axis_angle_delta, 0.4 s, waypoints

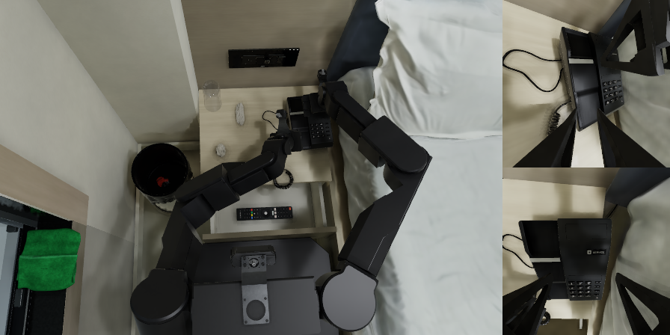R 595 -278 460, 13 -1 -99, 6 -100 1, 95. L 513 -186 442, 52 -51 -68, -17 -85 50, 30. Camera 50 38 1548, 31 -6 -95, -6 -100 4

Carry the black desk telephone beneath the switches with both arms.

right position: -0.2 -0.1 -3.5; rotation: 0.72 0.10 0.69 0.7; gripper: 9.6
left position: 0.7 0.0 -2.9; rotation: 0.41 0.91 -0.03 0.8; gripper: 3.0
